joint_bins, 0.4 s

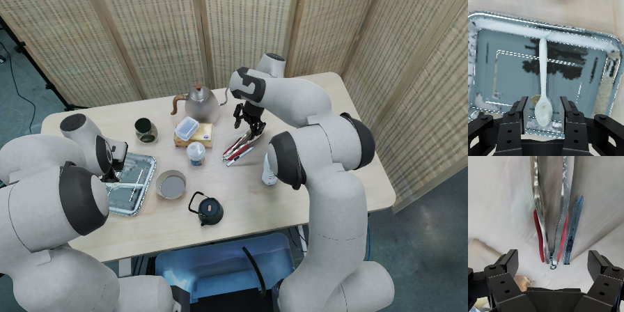R joints 7 38 1 -95 22 117 1, 608 -89 98, -27 32 -91, -77 -63 1, 70. L joints 5 6 12 -144 -2 150 69, 445 388 113, 0 0 -100, -100 9 0, 32. Camera -41 -26 1096, 48 -2 -88, -6 -100 -1

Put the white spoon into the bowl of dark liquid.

128 129 129 128 128 129 128 210 129 133 127 128 126 132 130 95
